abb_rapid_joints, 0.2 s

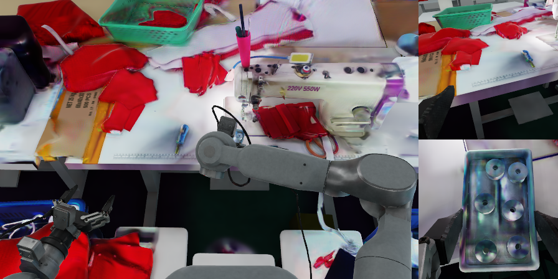R joints 25 72 -68 87 141 1 79, 624 -19 48, 54 -14 -83, -25 -97 0, 71. L joints 98 -64 -70 -133 -38 32 27, 418 330 155, 92 -26 -28, -27 -96 2, 100. Camera 14 12 990, 56 3 -83, 2 -100 -2
T_ROB_R: MoveAbsJ [25.1,71.7,-67.9,87.3,140.6,1.3,78.6], vmax, fine, tool0;
T_ROB_R: g_MoveTo 71.2;
T_ROB_L: MoveAbsJ [98.2,-64.2,-70.2,-133.0,-38.4,31.5,27.0], vmax, fine, tool0;
T_ROB_L: g_MoveTo 100.4;

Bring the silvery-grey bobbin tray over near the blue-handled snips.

T_ROB_R: MoveAbsJ [24.8,77.0,-68.2,81.6,140.9,1.3,78.3], vmax, fine, tool0;
T_ROB_R: g_MoveTo 54.6;
